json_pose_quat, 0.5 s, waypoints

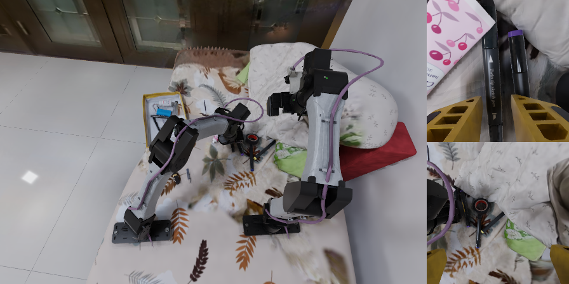R 283 -275 317, 48 0 -88, -1 -100 0, 94. L 369 -124 22, 31 -17 -93, 6 -98 20, 26. Camera -179 -8 868, 54 -3 -84, -5 -100 0
{"right": {"position": [0.283, -0.275, 0.317], "rotation": [0.001, 0.969, -0.006, 0.245], "gripper": 0.094}, "left": {"position": [0.369, -0.124, 0.022], "rotation": [0.093, 0.982, 0.044, 0.156], "gripper": 0.026}}

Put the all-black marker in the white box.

{"left": {"position": [0.366, -0.121, 0.016], "rotation": [0.083, 0.984, 0.042, 0.152]}}
